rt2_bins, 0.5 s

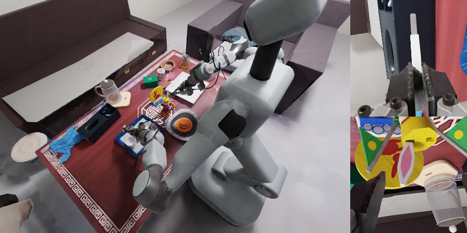R 440 -27 242, 61 25 -75, -18 97 18, 64. L 535 375 148, 89 19 -41, -41 -7 -91, 7. Camera -49 535 1035, 36 -43 -83, -76 -65 0

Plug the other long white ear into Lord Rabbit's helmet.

0 125 131 126 124 126 129 61 123 93 144 178 99 79 255
